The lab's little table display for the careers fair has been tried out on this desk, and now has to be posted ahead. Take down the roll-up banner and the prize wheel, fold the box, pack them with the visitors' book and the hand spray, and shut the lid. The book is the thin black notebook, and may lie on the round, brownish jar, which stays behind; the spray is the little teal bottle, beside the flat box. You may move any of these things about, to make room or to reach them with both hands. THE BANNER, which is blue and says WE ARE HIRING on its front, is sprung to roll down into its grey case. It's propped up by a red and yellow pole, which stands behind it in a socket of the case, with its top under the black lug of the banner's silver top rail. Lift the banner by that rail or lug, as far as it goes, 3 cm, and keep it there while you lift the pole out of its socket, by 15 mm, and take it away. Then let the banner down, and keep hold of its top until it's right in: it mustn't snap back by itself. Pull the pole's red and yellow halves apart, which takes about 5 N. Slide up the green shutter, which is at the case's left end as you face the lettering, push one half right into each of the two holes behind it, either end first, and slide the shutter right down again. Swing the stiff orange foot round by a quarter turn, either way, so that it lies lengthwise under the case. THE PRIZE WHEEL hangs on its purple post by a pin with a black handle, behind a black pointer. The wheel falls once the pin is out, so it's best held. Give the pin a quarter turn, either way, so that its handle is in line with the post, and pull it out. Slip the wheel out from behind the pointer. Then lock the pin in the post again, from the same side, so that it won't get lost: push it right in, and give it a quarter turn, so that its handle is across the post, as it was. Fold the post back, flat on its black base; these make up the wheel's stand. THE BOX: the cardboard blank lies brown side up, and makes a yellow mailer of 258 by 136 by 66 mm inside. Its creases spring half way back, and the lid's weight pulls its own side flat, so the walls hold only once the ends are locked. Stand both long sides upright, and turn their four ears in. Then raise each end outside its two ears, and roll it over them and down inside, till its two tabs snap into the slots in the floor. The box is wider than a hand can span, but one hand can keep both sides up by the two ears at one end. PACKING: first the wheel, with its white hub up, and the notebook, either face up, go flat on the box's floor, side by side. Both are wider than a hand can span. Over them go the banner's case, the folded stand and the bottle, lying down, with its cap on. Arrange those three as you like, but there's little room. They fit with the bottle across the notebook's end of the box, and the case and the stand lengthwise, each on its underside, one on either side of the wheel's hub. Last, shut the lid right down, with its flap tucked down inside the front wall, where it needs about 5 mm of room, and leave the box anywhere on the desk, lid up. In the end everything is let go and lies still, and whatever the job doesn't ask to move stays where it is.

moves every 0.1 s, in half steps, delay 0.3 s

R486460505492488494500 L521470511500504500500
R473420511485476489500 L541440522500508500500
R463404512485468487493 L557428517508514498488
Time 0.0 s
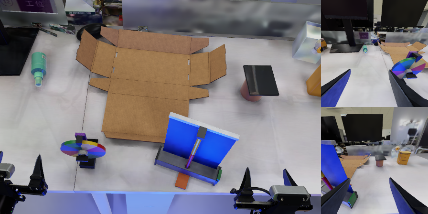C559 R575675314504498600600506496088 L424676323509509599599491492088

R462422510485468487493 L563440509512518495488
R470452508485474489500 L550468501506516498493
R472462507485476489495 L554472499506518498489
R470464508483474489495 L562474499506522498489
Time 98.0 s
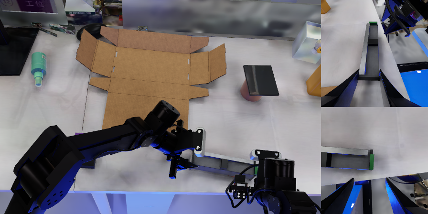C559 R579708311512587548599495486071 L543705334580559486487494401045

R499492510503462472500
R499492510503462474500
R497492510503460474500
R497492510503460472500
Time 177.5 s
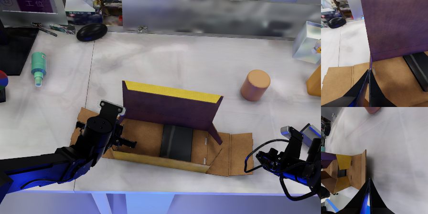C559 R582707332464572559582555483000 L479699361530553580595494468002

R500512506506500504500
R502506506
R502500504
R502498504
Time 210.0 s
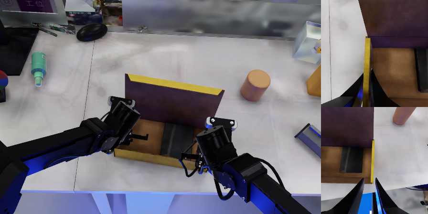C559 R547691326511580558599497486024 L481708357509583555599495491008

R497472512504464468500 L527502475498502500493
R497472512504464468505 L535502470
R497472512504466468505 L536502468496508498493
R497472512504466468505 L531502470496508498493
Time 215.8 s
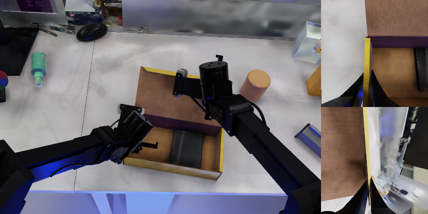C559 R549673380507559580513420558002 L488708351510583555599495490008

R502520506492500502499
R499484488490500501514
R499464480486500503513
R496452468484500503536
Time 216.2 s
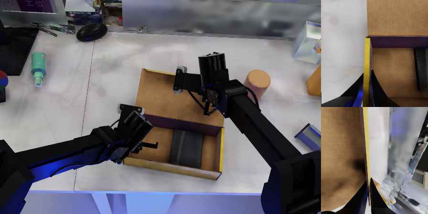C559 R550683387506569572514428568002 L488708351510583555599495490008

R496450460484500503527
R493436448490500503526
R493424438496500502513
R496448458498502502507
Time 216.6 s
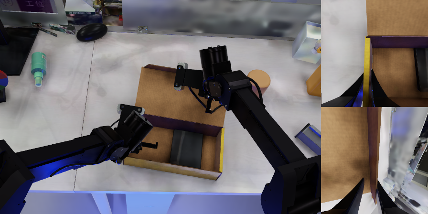C559 R550677384506574567514433573031 L488708351510583555599495490008

R501476482
R506498496
R506500498
R506500500
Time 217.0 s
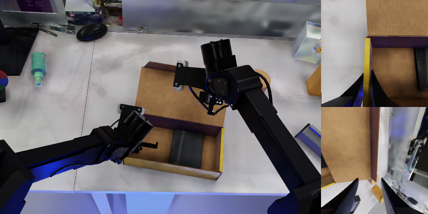C559 R548666376503575566514435574050 L488708351510583555599495490008

R506500500
R504498500
hold
hold
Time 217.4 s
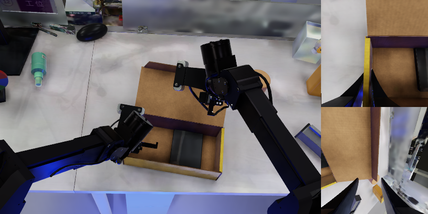C559 R548666375504576565515435575050 L488708351510583555599495490008

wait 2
R493508472496500506500 L500498500500500500519
R483514443491498511500 L500496500500500500519
R479510435489498515500 L496490506504498502514
R467512442483498523500 L491446526518492503500
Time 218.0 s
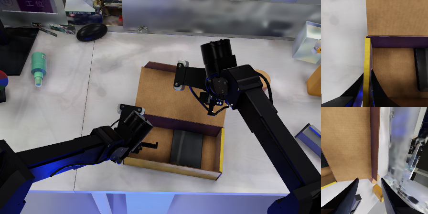C559 R548666374505576565516436575050 L488708351510583554599494490010

R463524444476498531500 L489418527520490501500
R472526455479498525500 L489400525522490501500
R480514469487498519500 L489398527522488501500
R487504483493500512500 L479398521522486499500
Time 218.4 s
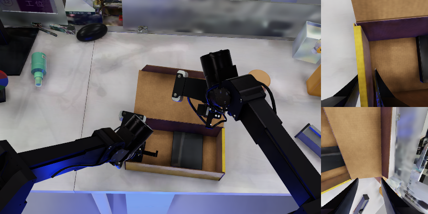C559 R545669365498581558521444580050 L489711345513588545599494485025

R487502485493500510500 L471394520524482497500
R491504484494498508500 L469396520526482497500
R489504485494498508500 L450420533531474488500
R489504485495498510500 L428442544537466478500
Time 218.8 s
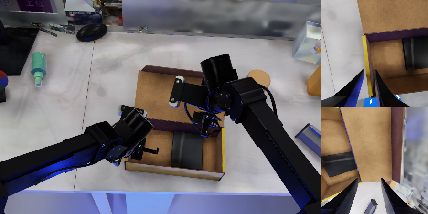C559 R542673360490585552526452584050 L489700342514588545598493484025

R487504483493498510500 L417458554541460472500
R487506481493498510500 L421460562542460470500
R487506481493498510500 L425458562542462468500
R487506481491498511500 L425458560542462468500
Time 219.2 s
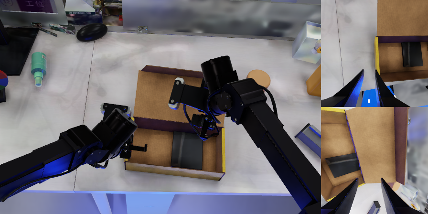C559 R541674358486586548528457586050 L479691340516584552599485493025

R487506481491498513500 L423456558542460468500
R487506481491498513500 L419456556542460468500
R487506483493498512500 L417456556542460468500
R487506481493498510500 L415454554540460470500
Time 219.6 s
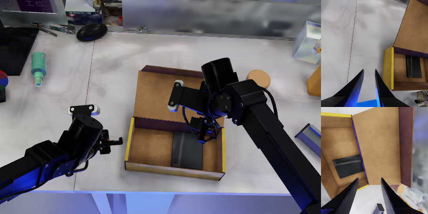C559 R539676355482588544530462587050 L466692344521573565594468506025

R487506481493498510500 L415452554540460470500
R487504481493498512500 L413452553540458470500
R487504481493498512500 L410452549540458470500
R487504481493498512500 L408452547540458470500
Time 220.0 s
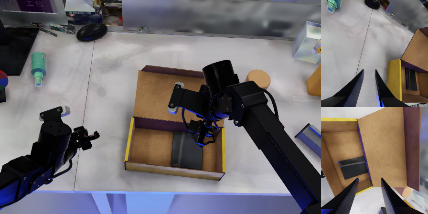C559 R538677353477589540532468589050 L453693347521561577585450517025

R485506481491498511496 L406450547542460470500
R485504481491498511500 L404452545540460470500
R487506481491498513500 L404452543541458472500
R487508481491498513500 L402450541541458472500
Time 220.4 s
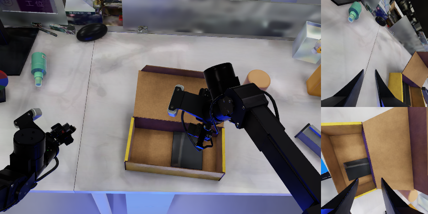C559 R536679350473589537534473590050 L440695350517548586570433524025

R487506481493498512500 L400450539541458472500
R485504481493498512500 L400450537541458472500
R485502481493498512500 L400450535541458472500
R485504483493498512500 L398450533541458472500
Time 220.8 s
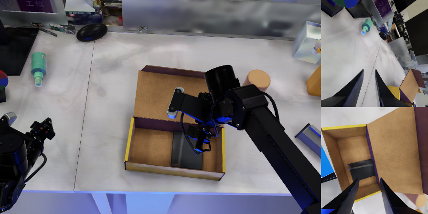C559 R535681348468589532535479591047 L427696354509535593552418526025

R485504483493498512500 L395450529541458472500
R485504483493498512500 L395450527541458474500
R485502481493498512500 L395450527541458474500
R485502481493498512500 L395450523541458474500
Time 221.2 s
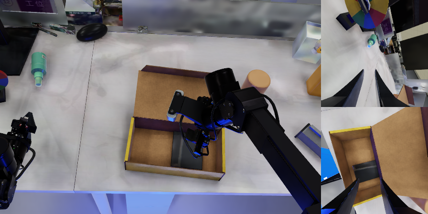C559 R533682345464589528536485592047 L414697358498523597531408523025

R487500487495498510500 L421450514533466484500
R487500489497498510500 L425450512531466486505
R489500489497498510500 L423454512529466486505
R489500487495498510500 L416458510529464484500
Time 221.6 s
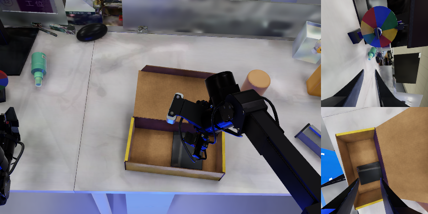C559 R532684343460588525536490593047 L403698361487514598513402516025

R489496491496498508500 L434460503526470491500
R489498491496498506500 L446462509522474495500
R491498488496498506500 L451464515518476495500
R491500488496498506500 L451468515516476495500
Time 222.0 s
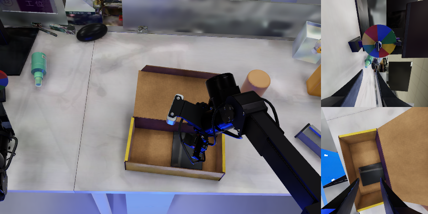C559 R531685341457587523537494593047 L395697364478507597501400508029

R491500488496498506500 L452468510516476497500
R491498490496498506500 L452468508516476497500
R491496490498498508500 L452468508516476497500
R491498490498498508500 L454470510516476497500
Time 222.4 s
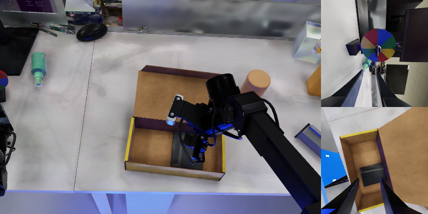C559 R531685341456587522537495593047 L393697367475505597496400505029

R491498490498498506500 L454470506516476499500
R492496494498498506500 L458470500514478499500
R492496494 L462472496512478501500
R492496494 L464472496510480501500
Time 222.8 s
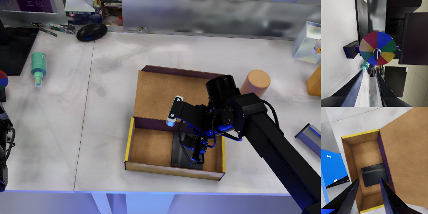C559 R530685340455587521537497593047 L391697369473504596494400502029

R494496494 L464472496510480501500
R496496496 L464474496510480501500
R498498496 L466472494510480501500
L470474496510484501500
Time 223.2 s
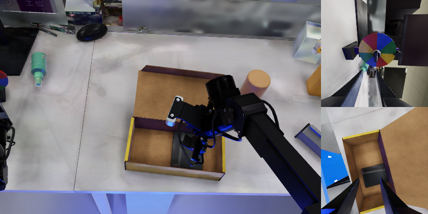C559 R530685340454586521537498593047 L390697370472503596493400501029

L478476497510488501500
L488480499508492502500
L496488498506496502500
L498494500
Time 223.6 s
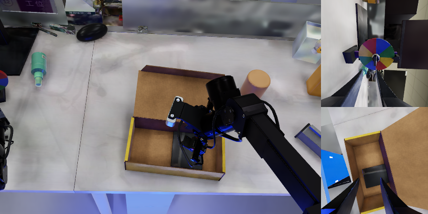C559 R529685339453586520537498593047 L387695369466502594493400499029

hold
hold
hold
hold
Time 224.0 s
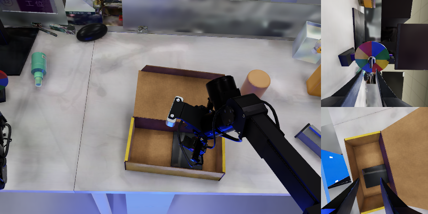C559 R529685339453586520537499593047 L386693369464498593494400496029

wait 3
L495498516500502500500
L488496533500506500500
L484500541498508500500
L482506541496508498500
L491508526496504498500
L497508510
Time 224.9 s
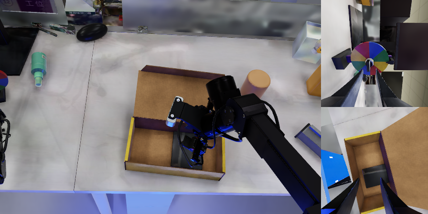C559 R529685339453586520537498593047 L385692372465496594495400494029

L500508500498502498470
L500506500498502498470
L500504500498502500482
L500504500498500500482
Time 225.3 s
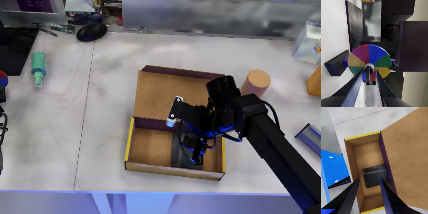C559 R529685339453586520537498593047 L383692377467498594494400495024

L500504500498500500482
L504482500
L508460500
L534452492500506500490
L555446487506508502490
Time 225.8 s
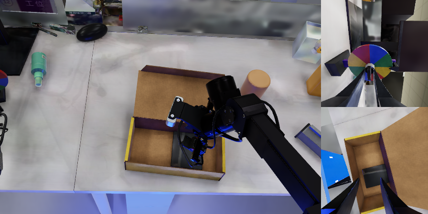C559 R529685339453586520537499593047 L383692377468498595494400496019

L571438488510512503490
L573438488512512503490
L571444486512510503490
L571450484512508503490
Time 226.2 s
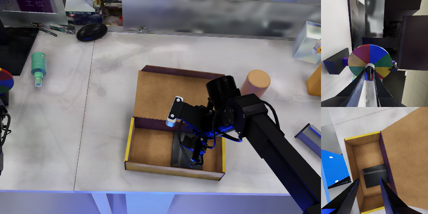C559 R529685339453586520537499593047 L390690375472505596492400503019

L544458490512504503490
L544460492514504503490
L553460487514506501490
L573456484514510501490
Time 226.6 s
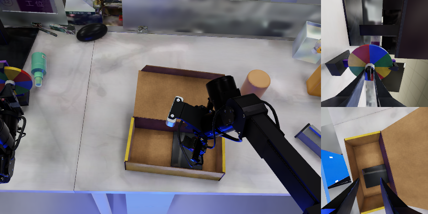C559 R529685339453586520537499593047 L404686373480505598492400503019

L548454492516506501490
L548462492514506501490
L557466487512508501490
L573462484514510499490
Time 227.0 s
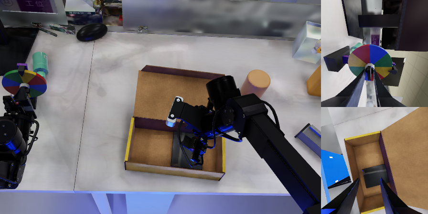C559 R529685339453586520537498593047 L415685370485505599493400504019

L546462492514504499490
L544466492514504499490
L556466489514506499490
L573466484514510497490
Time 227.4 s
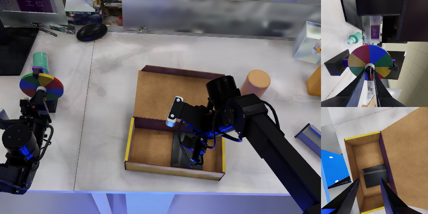C559 R529685339453586520537499593047 L427685368492505600493400505019

L548462490516506497490
L546466492516506497490
L556468489516506495490
L571474486514508495490
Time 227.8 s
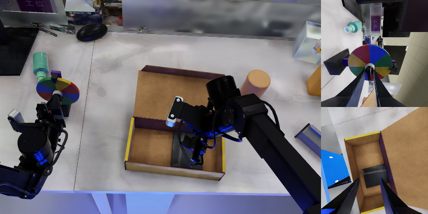C559 R529685339453586520537498593047 L438685366498506600494400506019

L546472492514504495490
L544474494514504495490
L556480491514506495490
L569484488514510495490
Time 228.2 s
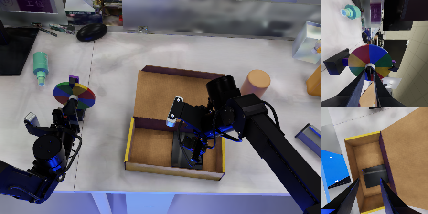C559 R529685339453586520537498593047 L449686363504505600495400505019

L546478494514506493490
L534480496514504493490
L532484496514502491490
L532488494512502493490
